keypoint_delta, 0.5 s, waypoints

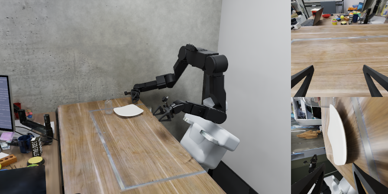R -107 801 2110, -18 36 -92, 9 93 35, 53. L 76 690 1514, -88 35 -32, -33 3 94, 99. Camera 858, 0 34 94, 100 0 0

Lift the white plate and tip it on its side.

R497499500499499498499506503
